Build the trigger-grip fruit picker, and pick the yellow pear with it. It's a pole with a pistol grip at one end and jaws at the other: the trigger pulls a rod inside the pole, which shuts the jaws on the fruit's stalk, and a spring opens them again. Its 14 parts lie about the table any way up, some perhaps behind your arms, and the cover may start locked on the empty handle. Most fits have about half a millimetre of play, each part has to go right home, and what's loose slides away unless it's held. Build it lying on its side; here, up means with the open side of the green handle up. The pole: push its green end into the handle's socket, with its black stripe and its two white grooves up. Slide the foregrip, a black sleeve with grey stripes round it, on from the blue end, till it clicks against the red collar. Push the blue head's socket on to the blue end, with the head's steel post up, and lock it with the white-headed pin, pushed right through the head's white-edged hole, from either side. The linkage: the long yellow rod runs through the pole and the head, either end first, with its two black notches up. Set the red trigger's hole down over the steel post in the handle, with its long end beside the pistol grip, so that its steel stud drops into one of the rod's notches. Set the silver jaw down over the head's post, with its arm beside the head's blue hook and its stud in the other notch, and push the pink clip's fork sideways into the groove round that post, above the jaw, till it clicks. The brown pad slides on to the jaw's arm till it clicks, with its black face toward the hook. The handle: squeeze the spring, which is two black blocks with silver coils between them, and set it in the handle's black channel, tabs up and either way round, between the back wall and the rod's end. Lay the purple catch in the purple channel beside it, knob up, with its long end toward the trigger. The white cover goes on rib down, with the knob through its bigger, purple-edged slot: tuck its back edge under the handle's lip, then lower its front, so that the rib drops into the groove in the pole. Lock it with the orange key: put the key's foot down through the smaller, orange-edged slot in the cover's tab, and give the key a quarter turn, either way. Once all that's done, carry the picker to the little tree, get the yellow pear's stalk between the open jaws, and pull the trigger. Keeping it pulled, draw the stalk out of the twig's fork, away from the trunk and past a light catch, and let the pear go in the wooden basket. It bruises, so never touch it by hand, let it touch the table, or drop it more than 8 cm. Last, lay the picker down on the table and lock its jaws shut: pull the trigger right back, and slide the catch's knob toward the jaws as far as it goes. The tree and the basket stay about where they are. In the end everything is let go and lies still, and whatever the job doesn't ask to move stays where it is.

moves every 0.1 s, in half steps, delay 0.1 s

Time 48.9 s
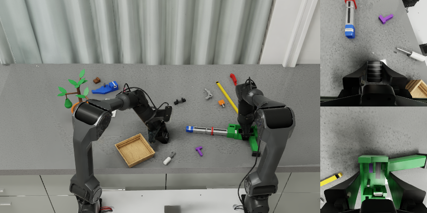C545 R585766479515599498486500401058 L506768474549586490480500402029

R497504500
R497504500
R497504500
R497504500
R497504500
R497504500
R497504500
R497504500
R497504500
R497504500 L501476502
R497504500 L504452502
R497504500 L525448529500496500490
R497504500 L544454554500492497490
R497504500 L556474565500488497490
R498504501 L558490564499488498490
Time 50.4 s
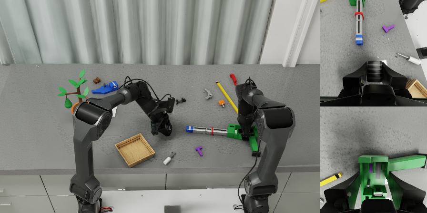C545 R585766479515599498486500401058 L510759478550586491481501402029

R497504500 L555508548497490500490
R497504500 L551516535500494500490
R497504500 L545524519
R497504500 L539524511
R497504500 L528516511505496496490
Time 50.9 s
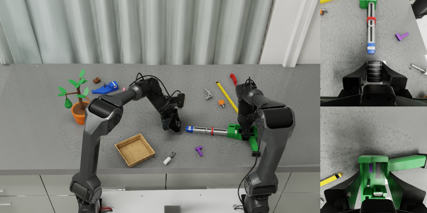C545 R585766479515599498486500401058 L519763484549587489484497401029

R497504500 L519506516506494495490
R497504500 L513500515506494495490
R497504500 L510500512505496496490
R497504500 L511500509505496496490
R497504500 L511498509505496496490
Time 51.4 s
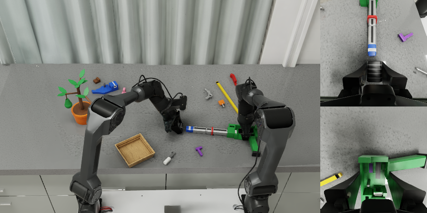C545 R585766479515599498486500401058 L520766485549587490485497401029

R497504500 L511496509505496496490
R497504500 L511496509505496496490
R497504500 L511496509505496496490
R497504500 L508496509
R497504500 L504496505
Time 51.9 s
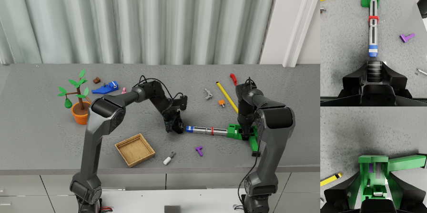C545 R585766479515599498486500401058 L521766486550586491486498401029

R497504500 L503498503
R497504500
R497504500
R497504500
R497504500
R497504500
R497504500
R497504500
R497494500 L504498499
R499484498501500502490 L509498498
R500486500 L507498499
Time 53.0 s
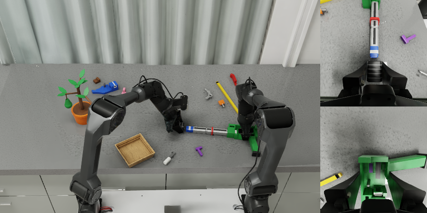C545 R585766479515599498486500401058 L522766486550586492486499401030

R499486498 L504498502
R498486501 L501498504
R498486501 L501498504
R498488501 L501498504
R498486501
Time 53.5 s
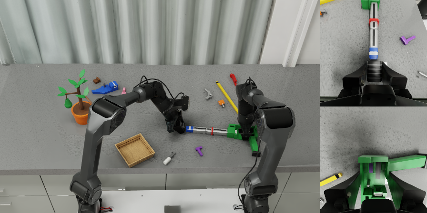C545 R585766479514599498486500401058 L523766485550586492486499401030

R498488501
R498488501
R498490501
R500492503
R500494503
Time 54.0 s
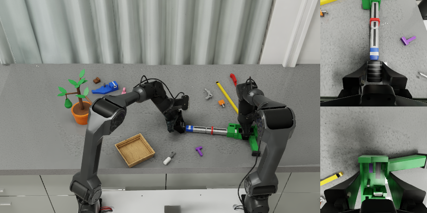C545 R585766479514599499486501401058 L523766486551586492486499401030

hold
hold
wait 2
L498506501
L497510505500500497490
L498510504
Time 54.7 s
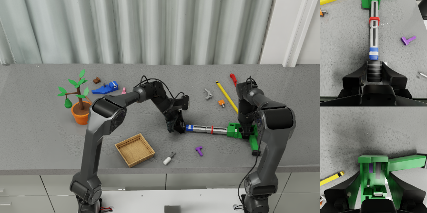C545 R585765479514599499486501401058 L523766486551586492487499401030

L498508501
L496506498
L496504498
L497504497
hold
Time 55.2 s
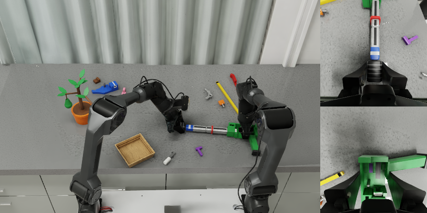C545 R585765479514599499486501401058 L523767486551585493486500401030

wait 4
L502498499
L504498499
L509498498
L511498498
L514496498
L519496497
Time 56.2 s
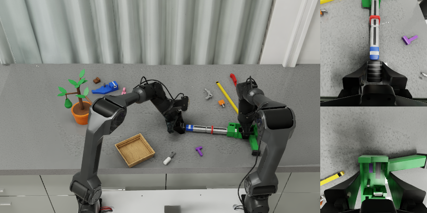C545 R585765479514599499486501401058 L523767486552585492486499401030

L520496499
L520496499
L527496498
L531494497
L546494495
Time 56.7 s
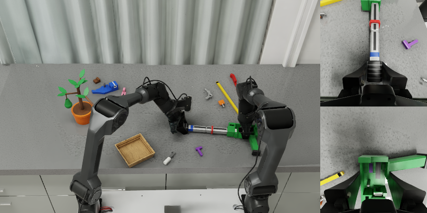C545 R585765479514599499486501401058 L526767485552585492486499401030

L556494494
L560492493
L565492489
L566490488
L565490489
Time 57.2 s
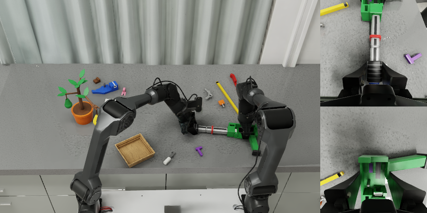C545 R585765479514599499486501401058 L537767484551585492486499401030

L559490489
L553488488
L542488490
R494500500 L538488489
R492500499 L535488488
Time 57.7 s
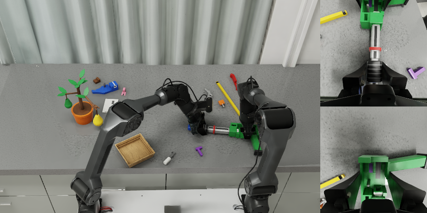C545 R587765479516599499486501401058 L545767484550586492486498401030

R489502499 L536488487
R489502499 L535490488503500495490
R486502499 L534490487503500495490
R486502499 L528490489503498495490
R486502499 L522490492502498493490
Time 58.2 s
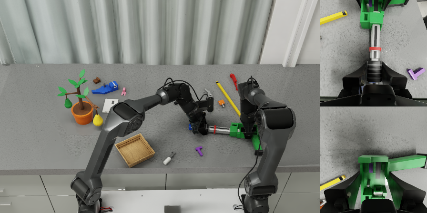C545 R588765479517599499485501401058 L545767484549587491486498401030

R486502499 L523490490502498493490
R486502499 L523490490503498495490
R486502499 L523490490505498493490
R486502499 L523490490505498493490
R486502499 L525490492505500493490
R489502499 L525490492505500493490
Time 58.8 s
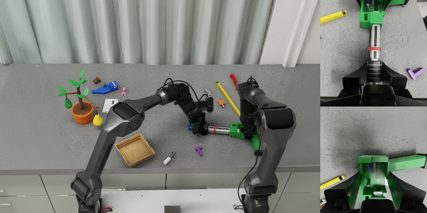C545 R587765479517599499486501401058 L545767484549587491486498401030

R489500499 L525490492505500493490
R489500499 L525490492503498495490
R489502499 L526490493503498495490
R489500499 L526490491503498495490
R489500499 L526490491503498495490
R490500501 L525490492503498495490
R489502499 L525490492503498495490
R489500499 L526490491503498495490
R490500501 L526490491503498495490
R490500501 L517492496503502495490
R489500499 L508494501502504496490
R489500499 L517494496
R492500499 L529492491
L539492490
L543492489
